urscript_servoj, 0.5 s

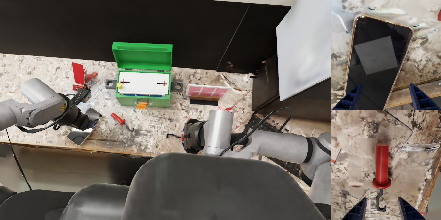R joints -46 -45 71 -121 137 -70 -98, 248 -43 68, 10 22 -97, -99 -2 -11, 39. L joints -42 81 -71 -101 -98 -55 -108, 261 355 51, -9 -8 -99, -21 -97 9, 60. Camera 125 17 914, 26 2 -97, 8 -100 0
servoj([-0.8078, -0.7854, 1.2402, -2.1033, 2.3993, -1.2271, -1.7091]) # right
rq_move(159) # right
servoj([-0.7250, 1.4126, -1.2400, -1.7604, -1.7146, -0.9614, -1.8853]) # left
rq_move(106) # left

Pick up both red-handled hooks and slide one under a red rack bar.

rq_move(158) # right
servoj([-0.7653, 1.3066, -1.1913, -1.5691, -1.4954, -1.0610, -2.0286]) # left
rq_move(165) # left
